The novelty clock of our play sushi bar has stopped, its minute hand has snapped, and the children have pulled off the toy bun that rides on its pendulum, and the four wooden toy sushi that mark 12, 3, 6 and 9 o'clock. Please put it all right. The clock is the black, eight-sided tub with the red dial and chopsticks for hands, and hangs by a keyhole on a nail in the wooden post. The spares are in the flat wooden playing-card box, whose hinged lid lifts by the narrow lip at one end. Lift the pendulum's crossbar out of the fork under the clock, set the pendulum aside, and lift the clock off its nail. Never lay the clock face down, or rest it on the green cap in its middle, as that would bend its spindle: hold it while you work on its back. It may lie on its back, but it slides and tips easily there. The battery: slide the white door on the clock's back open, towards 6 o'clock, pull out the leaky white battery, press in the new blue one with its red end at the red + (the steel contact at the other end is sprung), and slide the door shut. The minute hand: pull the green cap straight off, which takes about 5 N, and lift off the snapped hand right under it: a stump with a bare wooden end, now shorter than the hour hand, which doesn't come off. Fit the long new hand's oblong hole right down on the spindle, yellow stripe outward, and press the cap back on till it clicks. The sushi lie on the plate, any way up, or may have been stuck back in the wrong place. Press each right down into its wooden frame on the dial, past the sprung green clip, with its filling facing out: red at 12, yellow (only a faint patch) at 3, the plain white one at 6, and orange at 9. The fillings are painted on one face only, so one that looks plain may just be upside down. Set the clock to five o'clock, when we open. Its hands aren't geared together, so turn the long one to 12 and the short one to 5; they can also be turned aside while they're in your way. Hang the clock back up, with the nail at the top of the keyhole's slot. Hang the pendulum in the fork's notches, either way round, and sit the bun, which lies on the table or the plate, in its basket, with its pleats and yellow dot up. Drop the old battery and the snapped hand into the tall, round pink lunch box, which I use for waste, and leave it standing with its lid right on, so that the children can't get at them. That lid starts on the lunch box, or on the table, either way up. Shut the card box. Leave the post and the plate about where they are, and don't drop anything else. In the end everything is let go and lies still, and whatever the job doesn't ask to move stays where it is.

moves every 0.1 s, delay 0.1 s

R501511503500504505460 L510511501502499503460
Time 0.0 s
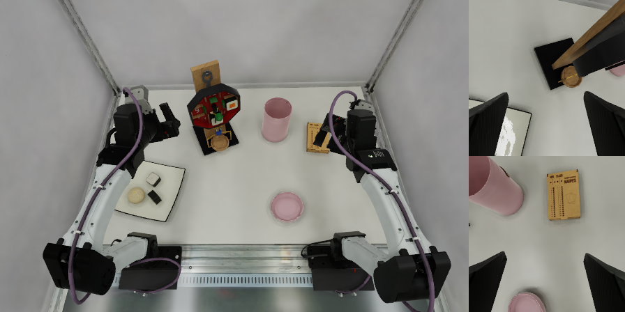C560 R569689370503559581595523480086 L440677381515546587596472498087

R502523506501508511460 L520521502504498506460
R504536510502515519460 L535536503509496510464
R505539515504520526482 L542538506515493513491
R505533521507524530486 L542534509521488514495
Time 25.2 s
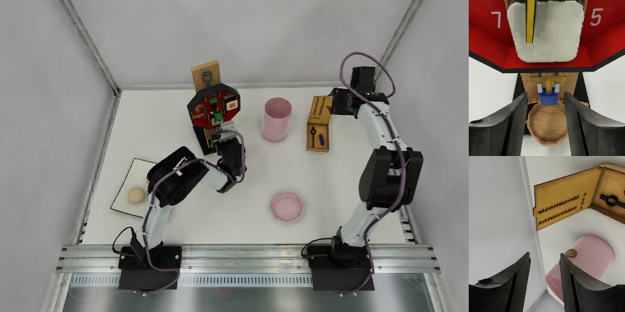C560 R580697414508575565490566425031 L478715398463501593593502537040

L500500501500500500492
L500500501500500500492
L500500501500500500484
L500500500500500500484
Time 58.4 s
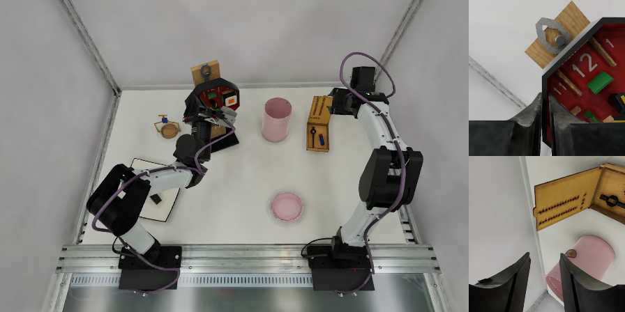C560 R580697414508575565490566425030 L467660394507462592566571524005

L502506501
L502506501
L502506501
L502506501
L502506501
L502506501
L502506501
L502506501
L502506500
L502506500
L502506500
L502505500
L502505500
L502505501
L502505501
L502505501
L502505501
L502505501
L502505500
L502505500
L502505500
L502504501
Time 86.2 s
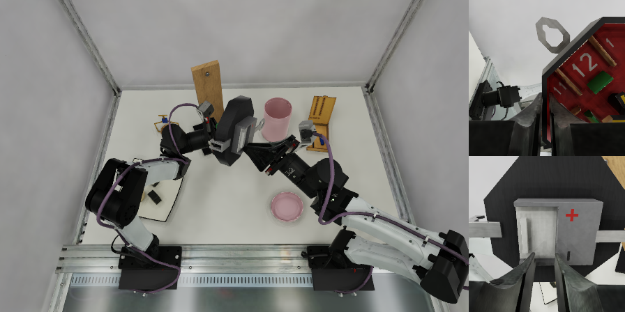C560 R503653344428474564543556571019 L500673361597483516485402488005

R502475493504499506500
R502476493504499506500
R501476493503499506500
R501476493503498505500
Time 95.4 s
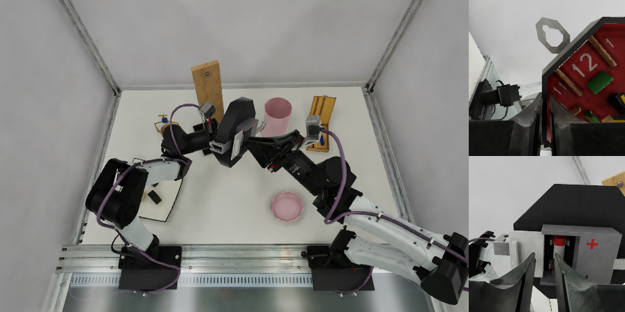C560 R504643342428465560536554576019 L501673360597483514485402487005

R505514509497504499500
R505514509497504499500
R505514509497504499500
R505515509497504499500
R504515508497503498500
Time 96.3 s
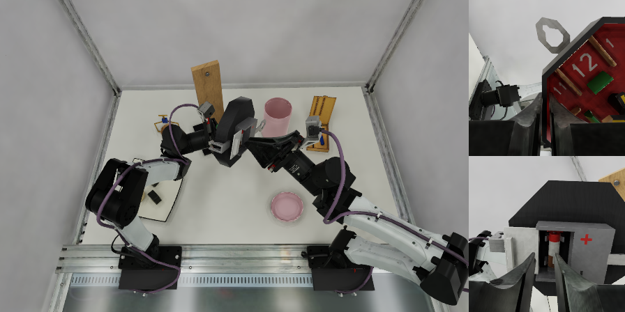C560 R504645343429465561537554575019 L500673360597482515484402487005

R502508504
R502508504
R502508504
R502508504
R502508504
R502508504
R502508504
R502508504
R502508504
R502506503
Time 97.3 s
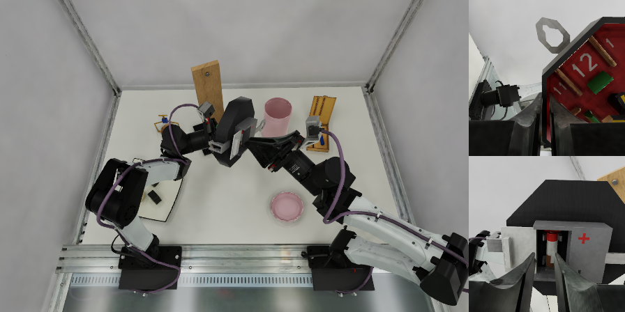C560 R504646343429466561538555575019 L500673360597482515484402487005

R501503502
R501501502
R501501502
R501501502
R501501502
R501501502
R501501502
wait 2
R498502501
R495503500
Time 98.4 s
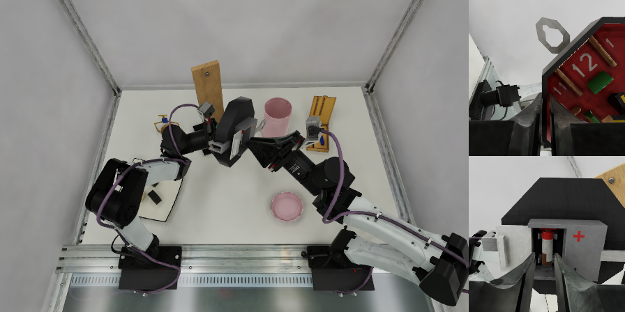C560 R505647344429466562539555574019 L500673360597482515484402487005

R494503500
R495502499
R497499498
R497498496
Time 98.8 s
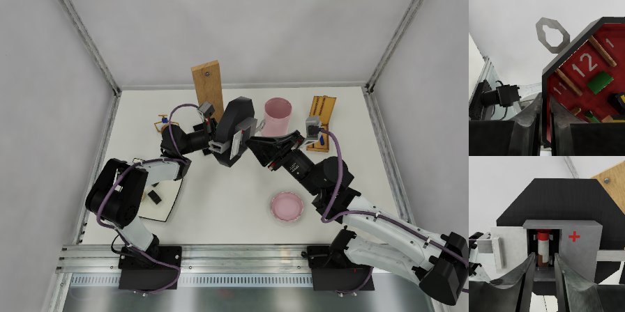C560 R505647345430467564540556573019 L500673360597482515484402487005

R497498496
R497497496
R497497495
R497497495
R497497495
R497497495
R497497495
R497498496
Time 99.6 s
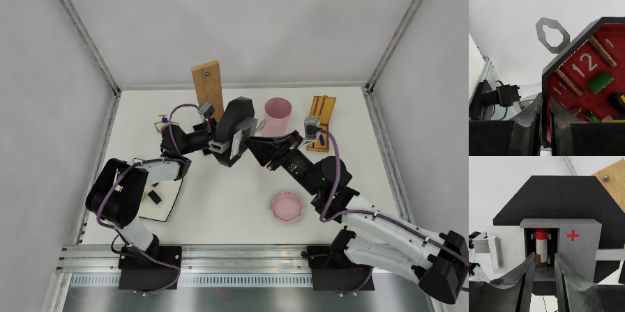C560 R504648345430468564540556572019 L500673360597482515484402487005

R498498497
R498498497
R498498497
R498499497
R498499497
R498499497
R498499497
R498499497
R498499497
R498500497
hold
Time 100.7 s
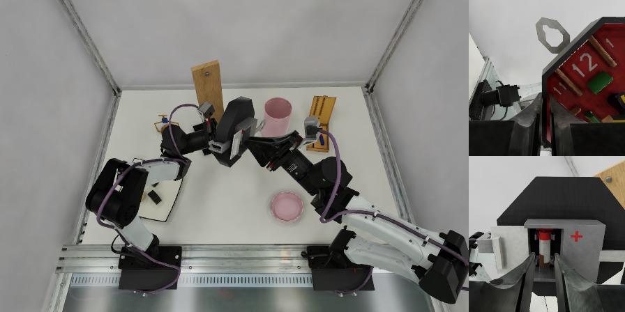C560 R504647344430467563539556573019 L500673360597482515484402487005

hold
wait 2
R497501502
R494501503
R492501505
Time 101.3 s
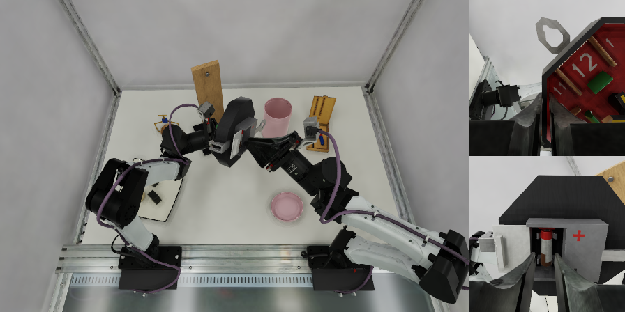C560 R504647344430466563539556573019 L500673360597482515484402487005

R491499505
R495496504
R495493503
R496489503
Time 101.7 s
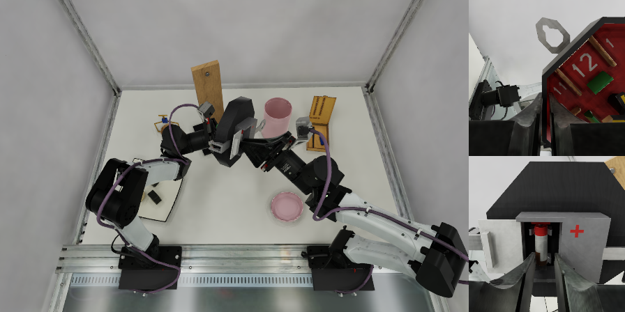C560 R500651346428469563540556573019 L500673360597482515484402487005

R497489503
R495489504
R493489504 L502500498
R493490503 L502499498
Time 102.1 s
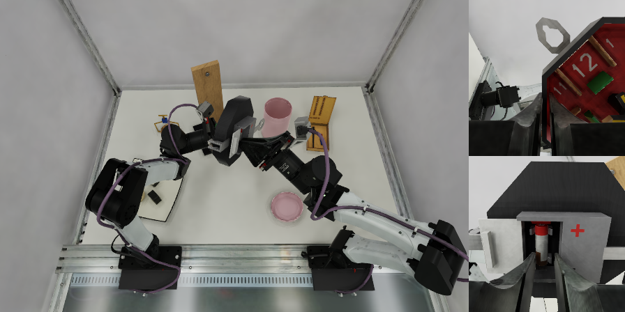C560 R500650346429468563540556573019 L500673361597482516484402488005

R495488502 L502500499
R497487500 L502500499
R497487499 L502500498
R497488499 L502500498
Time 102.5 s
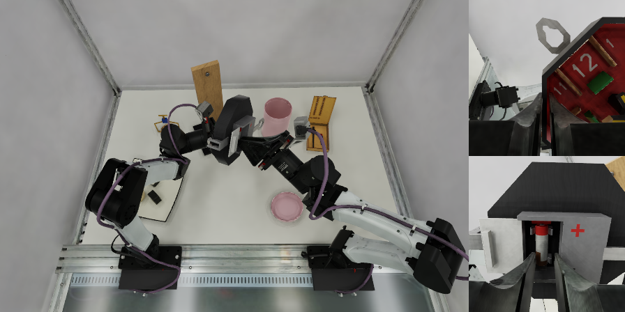C560 R499650347430467564540556573019 L499673361597482517484402489005

R497488500 L502500498
R496489500 L502500498
R496489500 L502500498
R496489500 L502500498
R497488499 L502500498
R497488499 L502500498
R497488499 L502500498
R496489500 L502500499
R496489500 L502500499
R497489499 L502500498
R498488498 L502500497
R497489498 L502500497
R497490499 L502500497
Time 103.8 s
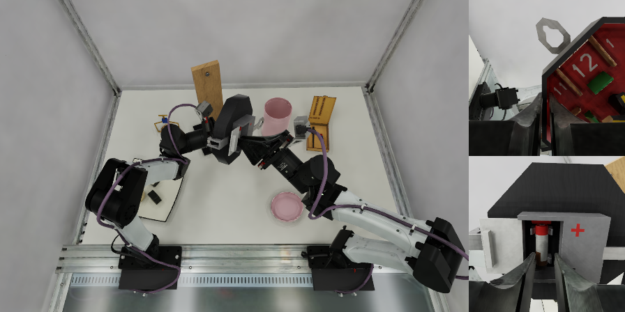C560 R499650347431468564541556572019 L499673361597482517484402489006

R497490499 L502500497
R497490498 L502500497
R497490498 L502500497
R497490498 L502500497
R497490499 L502500497
R497490499 L502500498
R496490498 L502500498
R497490498 L502500498
R497490498 L502500498
R497490498 L502500498
R497490499 L502500498
R497490499 L501500498
R496490499 L501500498
R497490498 L501500498
R497490498
R497489498
R497490499
R497490499
R497490498
R497490498
R497490498
R497490498
R497490499
R497490499
R497490499
R497490498
R497490498
R497490498
R497490499
R497490499
R497490499
R497490498
R497490498
R497490498
R497490499
R497490499
R497490499
R497490498
R497490498
R497490498
R497490499
R501483495502498502500
R506477492503498504500
R506479492503498504500
R506480493503498503500
R505481494503498504500
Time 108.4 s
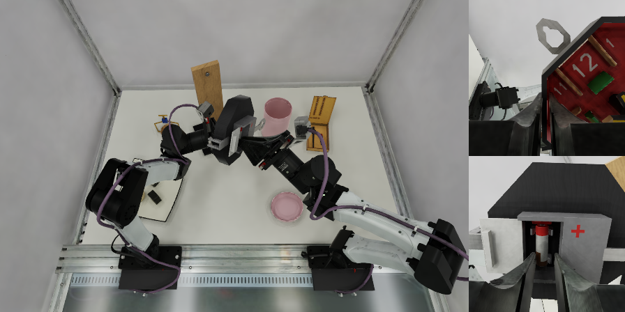C560 R500650347430469564541556572019 L500673361597482516484402488006

R505481495503499504500 L498499501
R505481495503499504500 L498499501
R505481495503499504500 L498499501
R506482495503499504500 L498499501
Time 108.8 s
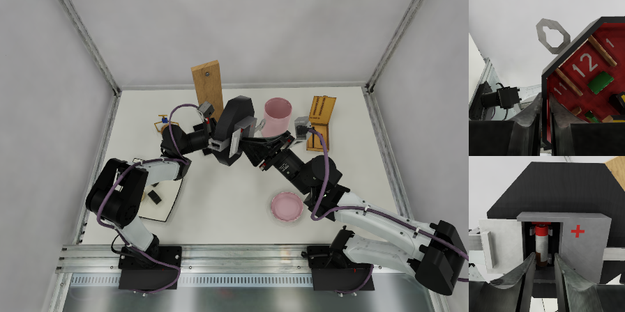C560 R500650346430470564542556572019 L500673361597482516484402487006

R506482495503499504500 L498499501
R507482495503499504500 L498499501
R508483495503499504500 L498499502
R509485495502499504500 L498498503
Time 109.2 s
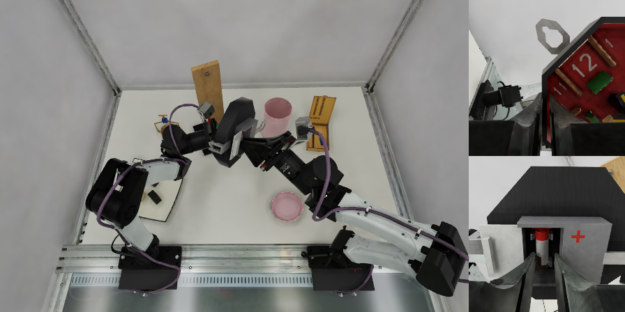C560 R501649345429469563541555573019 L501674359598483513485402485005

R510488496501499503500 L497497506497498499496
R508493498 L497496508496497498496
R506498499499499500500 L497496509496496498496
R504502500 L497496509496496498496
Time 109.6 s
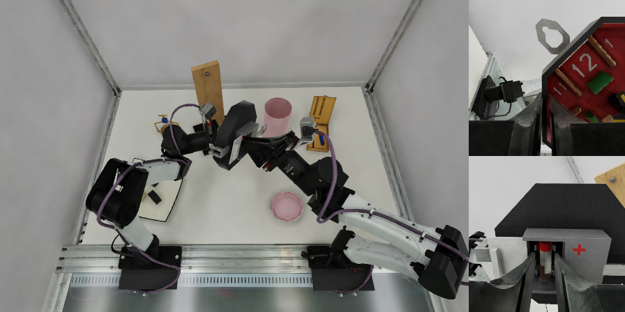C560 R502647344430466563539555574019 L501674358598484511485402485005

R504502501 L497495509496496498496
R504502500 L497495509496496498496
R504501500 L497495510496496498496
R503501500 L497495510496496498496
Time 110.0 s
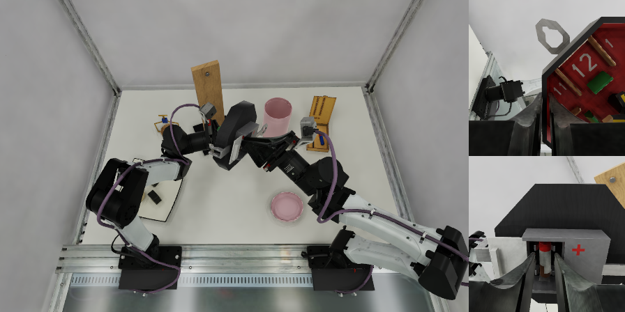C560 R502647344430466563540555574019 L501674358598484511485402484005

R503501501 L497495510496496498496
R503502501 L497495510496496498496
R503502501 L497495510496495498496
R503502501 L497495510496496498496
R503502501 L497495509496496498496
R503502501 L497495509496496498496
R503501500 L498495509496496498496
L498495509496496498496
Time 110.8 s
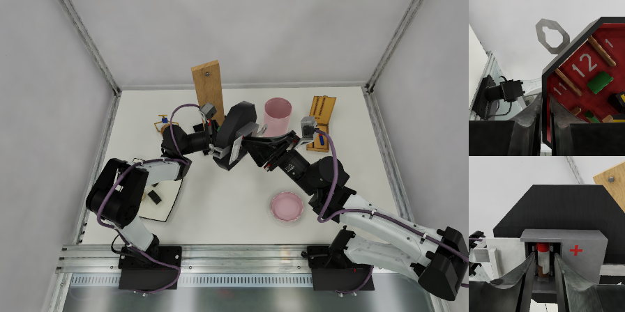C560 R503647345430467563540555573019 L501674358598484511486402484005

L498495509496496498496
L497495509496496498496
L497495509496496498496
L498495509496496498496
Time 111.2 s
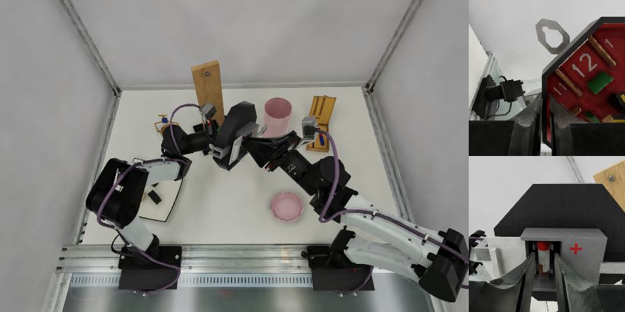C560 R503648344429468563539555573019 L501674358598484511486402484005

L499495508496496498496
L499495508496496498496
L498495508496496498496
L498495508496496498496
L498495508496496498496
L498495508496496498496
L498495508496496498496
L498495508496496498496
L499496507497497498496
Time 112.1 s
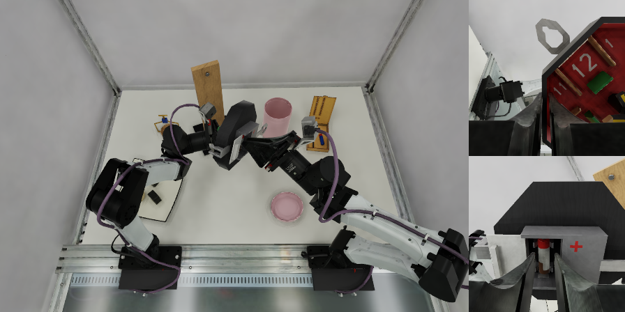C560 R503648344429468563539556573019 L501674359598483512485402486005

L499497505498498499496
L499497503
L499498502
L499498502
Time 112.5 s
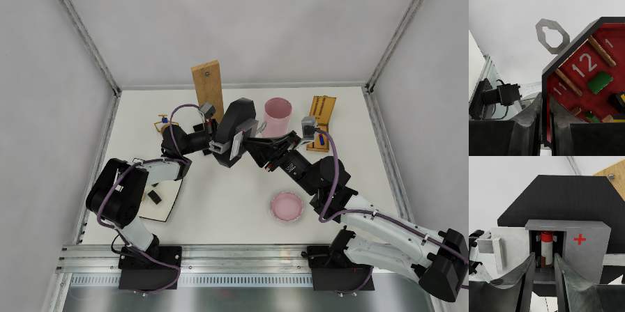C560 R503648344429468563539556573019 L501673360598483514485402487005

L499498502
L499498502
L499498502
L499498502
L499498502
L499499502
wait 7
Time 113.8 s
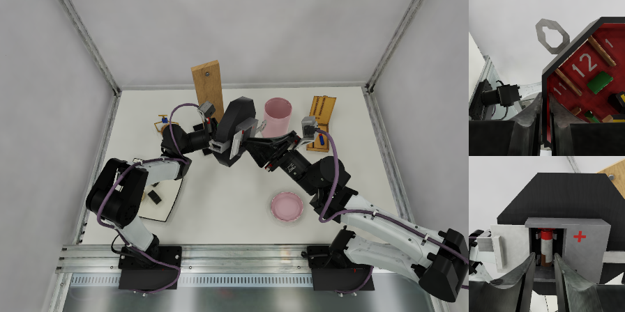C560 R503648344429468563539556573019 L501673360597483514484402487005

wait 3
R499500501
R498500501501501501500
R498500501
R498500501
R498501501
R498501502
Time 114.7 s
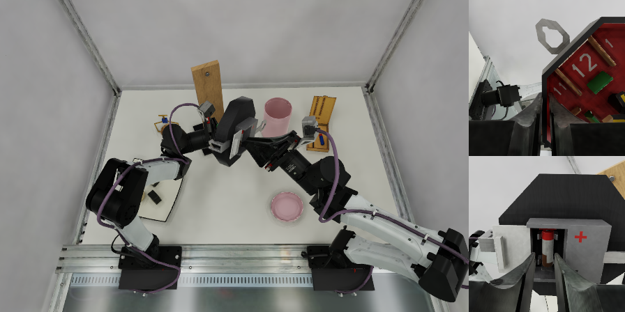C560 R503647344429467563539555573019 L500673360597483515485402487005

R499502502
R500502502
hold
hold
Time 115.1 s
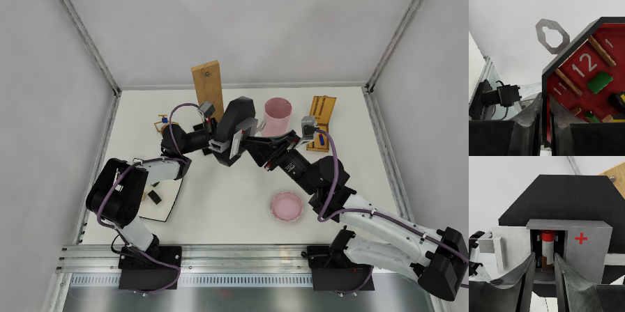C560 R503647345429466562539555574019 L500673360597483515485402487005

hold
R500502501
R500502501
R500502501
R500503500
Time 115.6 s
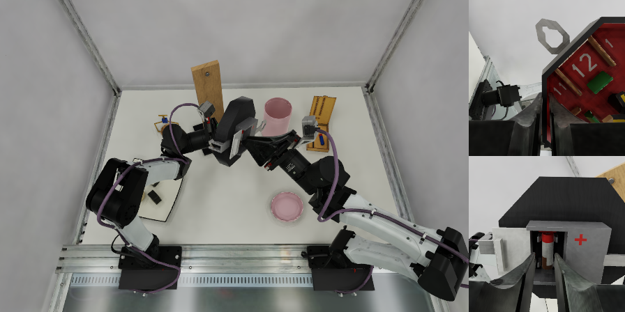C560 R503647345430466563539556573019 L500673360597483515485402487005

R499503500
R499503500
R499503500
R499503500
R499503499
R499503499
R499503499
R499503499
R499503499
R499503499
R499503499
R499503499
R499503499
R499503499
R499503499
R499502499
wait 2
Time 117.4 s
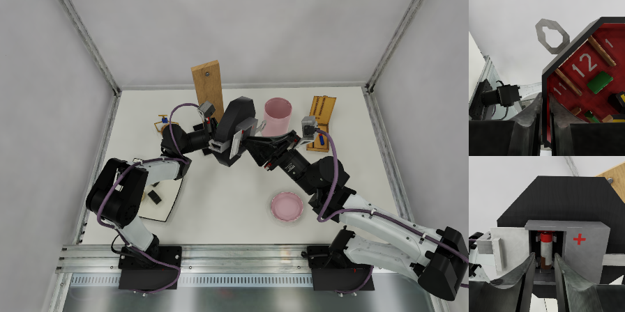C560 R503647345430466563540555573019 L500673360597483514485402487005

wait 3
R499501501
R498501501500501500500
R496501502
R496501503500502500500
R498499503
R500497503
R501495501
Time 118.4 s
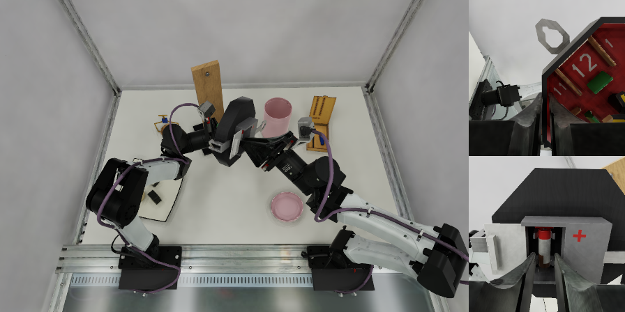C560 R501649345430468564541555572019 L500673360597483514485402487005

R501495501
R501495501
R501495501
R501496501
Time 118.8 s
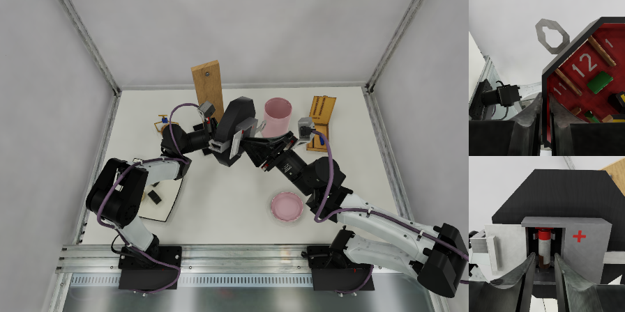C560 R501649345431468564541555572019 L500673360597483514485402487005

R501495501
R501495501
R501496501
R501496501
R501496501
R501496501
R501496501
R501496501
R501497501
R501497501
R500498501
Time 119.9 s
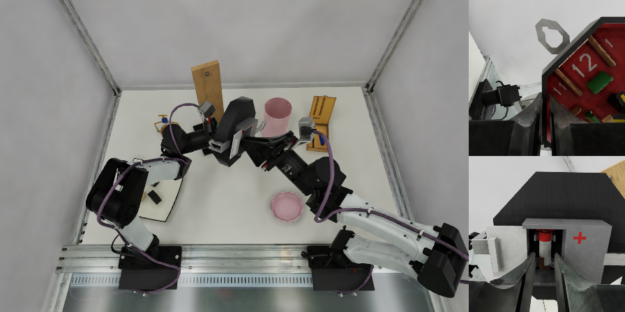C560 R501648346431467564541555572019 L500673360597483514485402487005

R500498501
R500498501
R501498501
R501497500
R501497500
R501497500
R501497500
R501497500
R501497500
R501498500
R501498500
R501498500
R501497500
R501498500
R501498500
R501498500
R501498500
R501498500
R501498500
R501498500
R500498500
R500498500
R500498500
R500498500
R500498500
R499498500500501501500
R498498501
R496498502501501502500
R494498501
R493499501501500502500
R493499501501501502500
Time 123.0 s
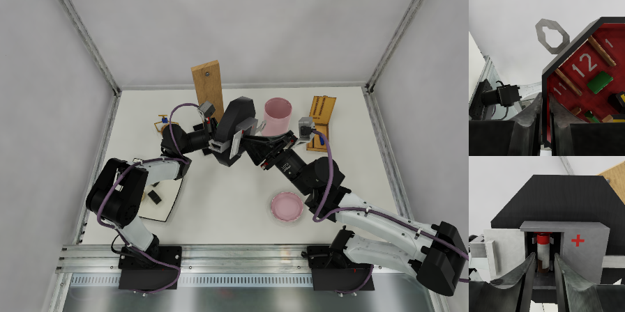C560 R501648346432466565542556572019 L500673360597483514485402487005

R493499501
R493499501501501502500
R494499501501501502500
R494499501502500503500
